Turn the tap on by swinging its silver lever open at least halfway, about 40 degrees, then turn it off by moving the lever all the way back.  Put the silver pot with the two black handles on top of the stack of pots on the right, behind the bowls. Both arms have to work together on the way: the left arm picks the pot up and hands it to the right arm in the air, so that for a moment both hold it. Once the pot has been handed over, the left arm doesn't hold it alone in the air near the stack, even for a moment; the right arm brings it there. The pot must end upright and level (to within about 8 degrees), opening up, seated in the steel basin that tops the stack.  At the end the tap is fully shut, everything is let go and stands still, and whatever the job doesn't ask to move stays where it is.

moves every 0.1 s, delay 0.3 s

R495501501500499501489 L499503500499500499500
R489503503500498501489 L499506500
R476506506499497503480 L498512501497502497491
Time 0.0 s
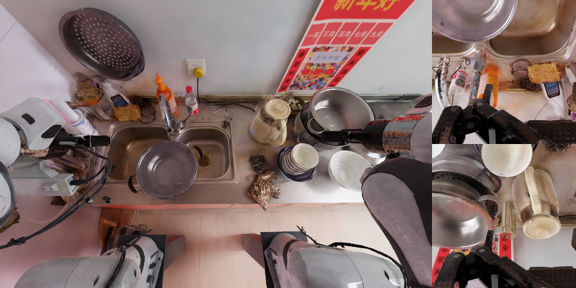C566 R594609307501587549400503497087e577568156 L415614302501589545400502498088e425567154

R468508509499496504489 L497517501495503496491
R464508510498495505480 L496519502494503495488
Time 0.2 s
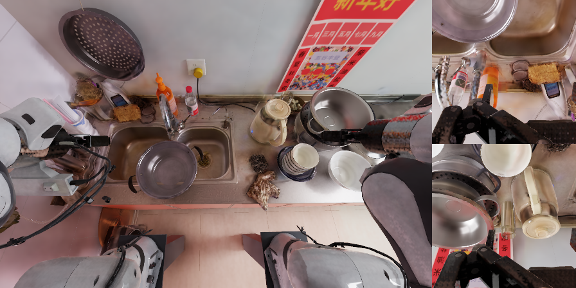C566 R593609307500587549400502497080e578568156 L415615302502590544400503498088e424567154

R465508509499495505489 L497517502495502495500
R466508509499495504490 L498516502495502495500
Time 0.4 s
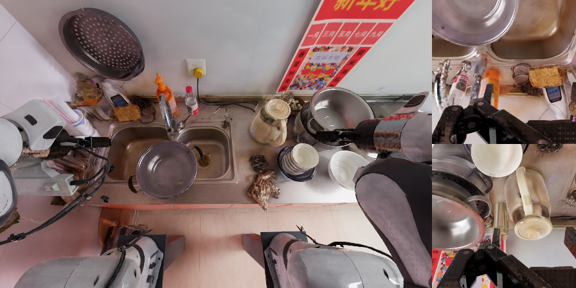C566 R588611308497587549400500494070e579567157 L414618302504591542400505499083e424566155

R466508509499496504489 L497517501495503495495
R466509509498496505489 L497517502495503495495
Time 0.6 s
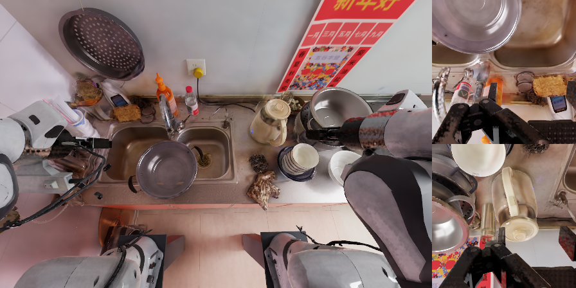C566 R580612310492588547401496490059e582565159 L413622302508592538400508501077e422563158

R465508510499495505492 L497517501495502495495
R479504506500497503500 L498510501497501497500
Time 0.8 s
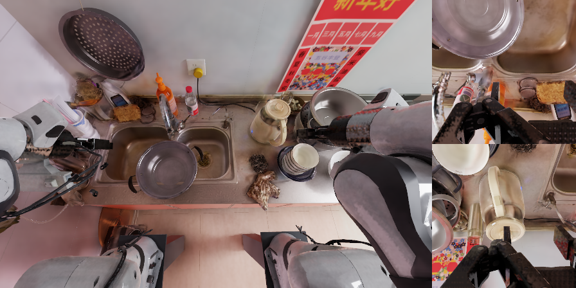C566 R573614311488588546401493487053e585563161 L413626302512593535401512502074e421561160

R479504506499497503489 L498510501497502497500
R473506506499496503489 L498513501496502496500
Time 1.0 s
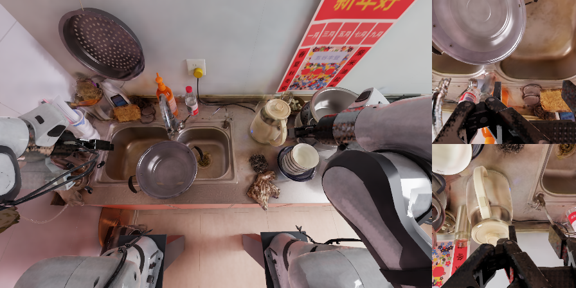C566 R566616313483588545402490484043e587560164 L412629302516594531401515503070e419558163

R462509510498495505491 L497520501494502495500
R477506508499497503500 L498510504497502497500
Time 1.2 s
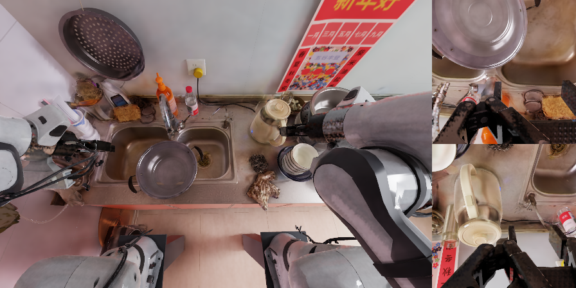C566 R562617314481588544403488481042e589558167 L411632302518594529402517503069e418557166

R481504506499497503489 L498509503498502497491
R474504506499496504489 L497513500497502496491
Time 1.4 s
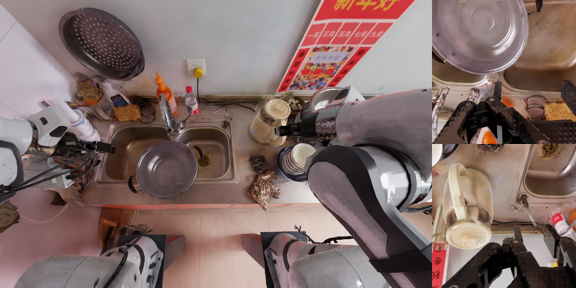C566 R555618315477588542404485478032e590556170 L411635302521595525402521504069e417555168

R462509509499495505492 L497520500494502495493
R477506508500497503500 L498511503497501497500
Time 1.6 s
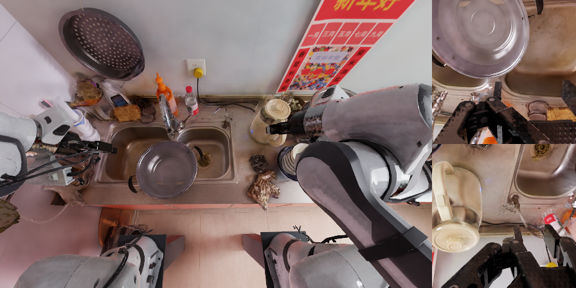C566 R551620317474587541404483476031e591553174 L410638303523595522403523504069e415553172

R480504506500497503489 L498509503497502497496
R474504505499496504489 L497513500496502496495
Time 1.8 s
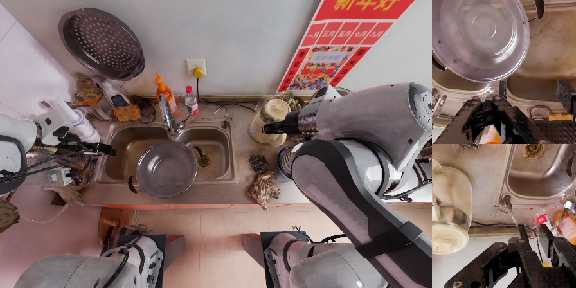C566 R544621318470587539406480473021e592552177 L410641302526595519404526505060e414552174

R463509509498495505491 L496519501494502495495
R478507509499497503500 L498510504497502498500
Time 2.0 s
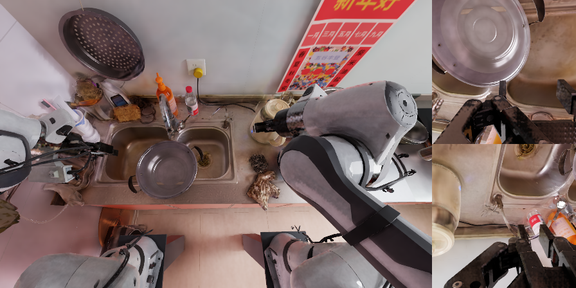C566 R540622320468586539407478471020e593549182 L409643303528595517404528505060e413550179

R480504507499497503490 L499509503498502497495
R473504505499496504490 L497513500497501496500
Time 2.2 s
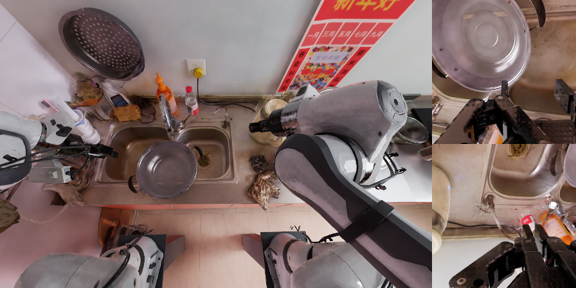C566 R533624320464586537408475469010e593547185 L409647302531594513405531505056e412548182

R462508508498494505492 L496520501494502495500
R478507509500497503500 L498511504496502497500
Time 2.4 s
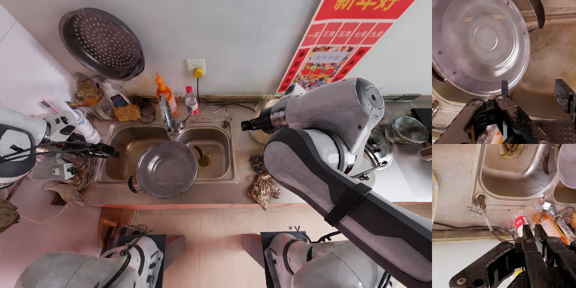C566 R529625322462585535409473467009e592545191 L408649303533594510406532506055e411547186

R481505508500498502500 L500509503497502497500
R475506506501497502500 L499513499497501496500
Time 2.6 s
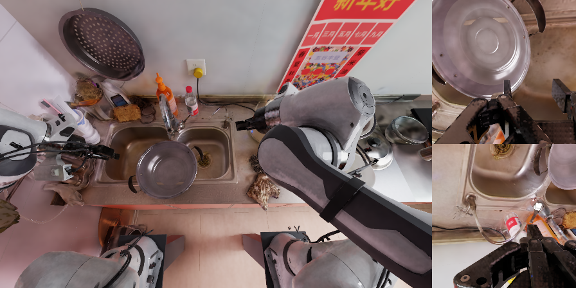C566 R522626323458585533412470464000e592544195 L407653302536593507407536505051e410546190

R464512510500496503500 L498520499496502496500
R466515514501497502500 L501520504497502497500
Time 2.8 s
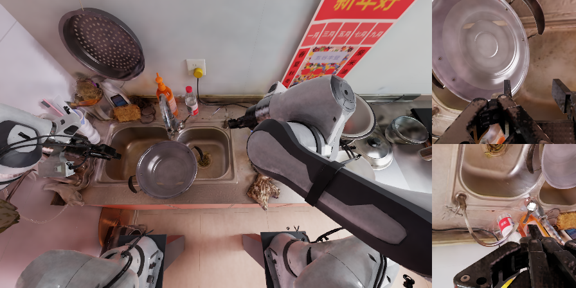C566 R518628325456584532413468463000e591542201 L407655303538593504407538506051e410544195

R469514513503498500500 L504517504498501498500
R469513512504499500500 L504518501499501498500
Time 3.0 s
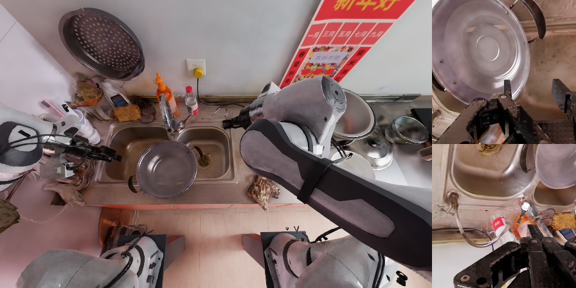C566 R512629325454583531414467460000e590541205 L407658302541591501409540505051e410543198

R469517512504499498500 L506519500
R472518514504500498500 L508520501
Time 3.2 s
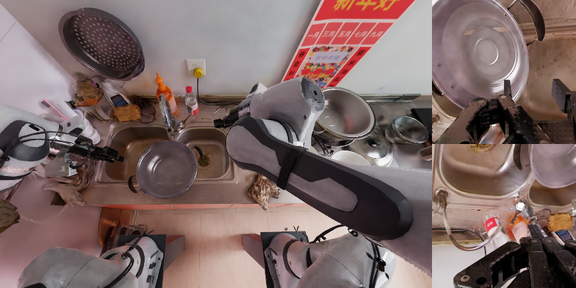C566 R505633328453583531415467458000e586540212 L407662303542591498409542506051e410542204

R475516513504501497500 L508518501
R483510508504500498500 L505512501
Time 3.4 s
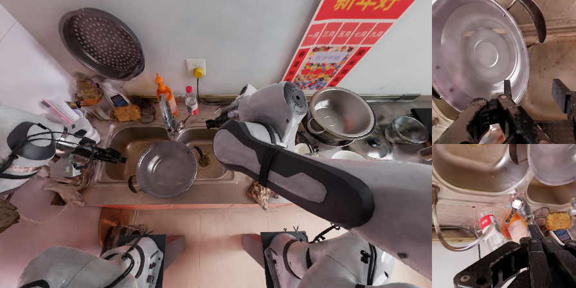C566 R499636330453582533416469456000e582540217 L408666303543590497410543506051e410542208

R487507506503500498500 L504508500
R490506507 L504508500
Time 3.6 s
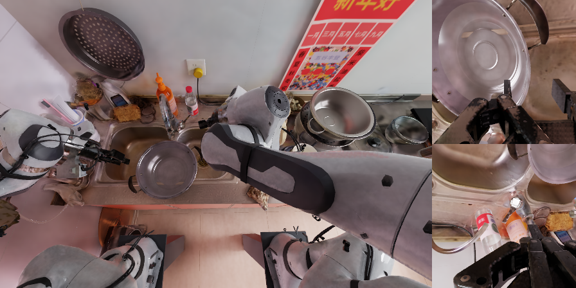C566 R493640333455582535415472456000e577540222 L410670303543590497410543506051e411542211

R488508506502500499500 L504509500
R490507506502500499500 L503508501
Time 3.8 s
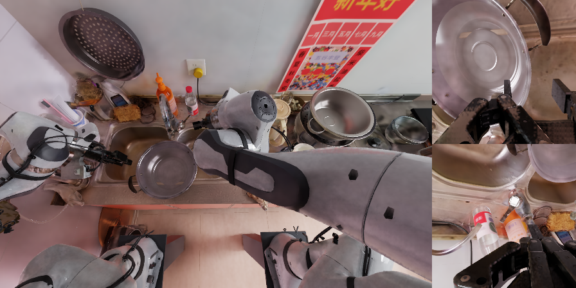C566 R490642334456582537415474455000e574540225 L411672303543590497410543506051e411541213

R492505504502500499500 L503505501
R494503503 L502504501
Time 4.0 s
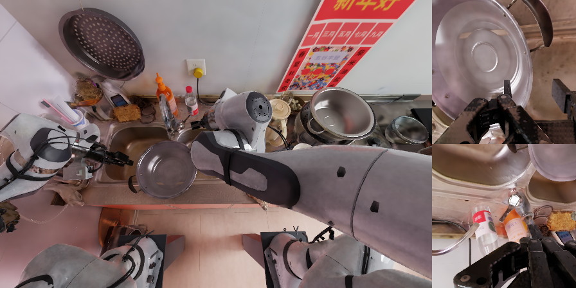C566 R487643335456582538414475455000e572541227 L412674302543590497410543506051e412541214

R495504504501501499500 L502504500
R495504503 L502505500
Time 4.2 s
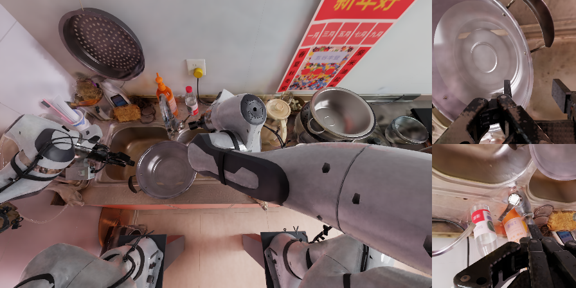C566 R486644336457581539414477454000e570541229 L412675303543590497410543506051e412541215

R493504503502500499500 L502505500
R494503503 L501504501
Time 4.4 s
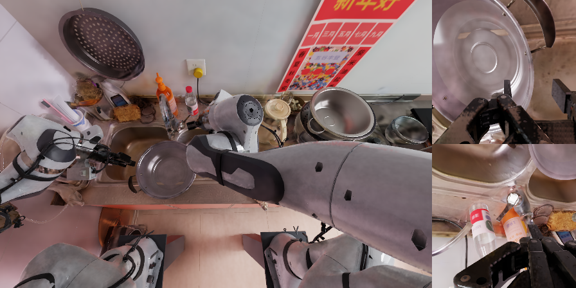C566 R484645337457581540414477454000e569541230 L413675303543590497410543506051e412541215

R497502502 L501502501
hold
